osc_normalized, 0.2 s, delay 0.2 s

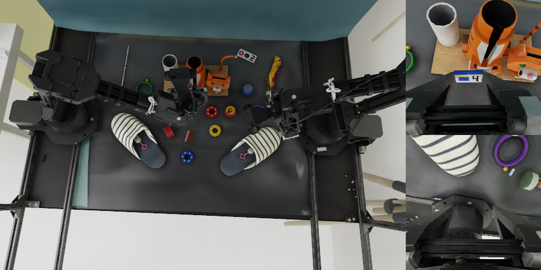R -10 -287 133, 7 -26 -96, 97 26 0, 61. L 97 45 100, 71 6 -70, 13 -99 4, 43. Camera -269 -23 943, 23 0 -97, 4 -100 1

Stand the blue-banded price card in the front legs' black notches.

[0.000, 0.000, 0.000, 0.000, 0.000, 0.000, -0.90, 0.065, -0.042, 0.010, 0.057, -0.199, -0.044, 0.04]
